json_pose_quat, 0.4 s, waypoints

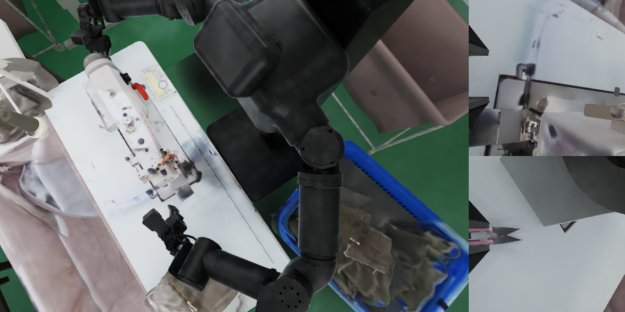R 375 -549 45, 39 48 -79, 78 -62 1, 18. L 447 121 104, 11 -63 -77, -99 -17 -1, 45. Camera 219 222 1050, -10 -15 -98, -84 54 0
{"right": {"position": [0.375, -0.549, 0.045], "rotation": [0.138, -0.850, -0.414, -0.296], "gripper": 0.018}, "left": {"position": [0.447, 0.121, 0.104], "rotation": [0.218, 0.719, -0.605, 0.264], "gripper": 0.045}}

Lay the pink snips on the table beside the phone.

{"right": {"position": [0.298, -0.559, 0.051], "rotation": [0.101, -0.844, -0.444, -0.283], "gripper": 0.000}}
